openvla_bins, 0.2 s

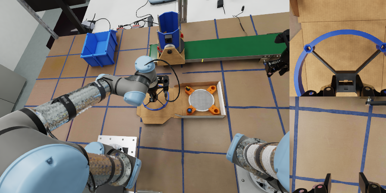R 594 -104 672, 22 41 89, 98 -12 -18, 47. L 59 1 854, 22 41 88, -7 91 -41, 32. Camera 859, -22 -41 -89

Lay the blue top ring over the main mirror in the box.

128 128 128 128 128 128 136 136 125 126 128 128 128 1
